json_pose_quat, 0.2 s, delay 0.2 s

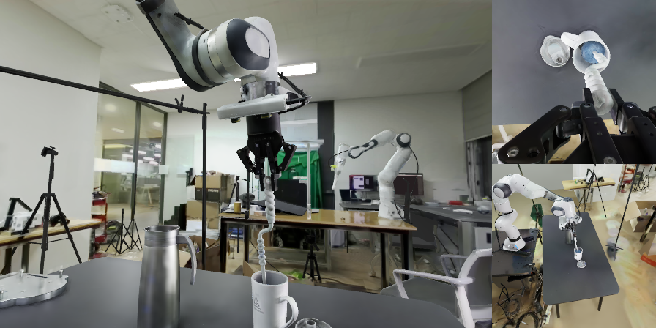R 602 -142 339, 16 -4 -99, 0 100 -4, 22. Camera 92 -317 344, 91 41 8, 41 -91 1
{"arm": {"position": [0.602, -0.142, 0.339], "rotation": [0.081, -0.002, 0.996, -0.019], "gripper": 0.022}}

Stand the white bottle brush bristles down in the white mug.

{"arm": {"position": [0.579, -0.135, 0.323], "rotation": [0.098, 0.008, 0.995, -0.032], "gripper": 0.000}}
